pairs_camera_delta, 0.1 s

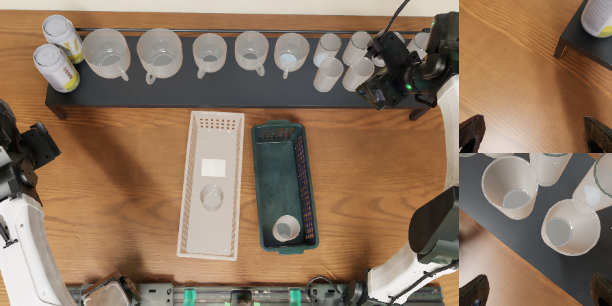R 306 -153 820, -32 -12 94, 77 -61 18, 73. L -393 -16 739, -35 -28 89, 85 -49 18, 70. Camera 928, 3 -31 -95

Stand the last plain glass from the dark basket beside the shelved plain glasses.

R: position x=-39 y=+77 z=-1 rotation rx=-3.7 ry=+2.3 rz=+8.9 grip=+1 | L: position x=+0 y=+0 z=+0 rotation rx=+0.0 ry=-0.1 rz=-0.1 grip=+1
